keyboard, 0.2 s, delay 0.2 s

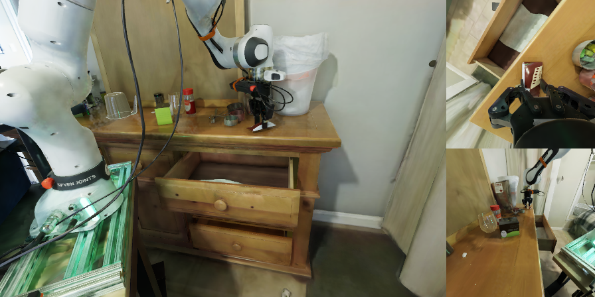R 126 319 818, 0 100 -3, -43 3 90, 48. Camera 342, -4 45 89, 100 8 0

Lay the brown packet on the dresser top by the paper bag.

> z19
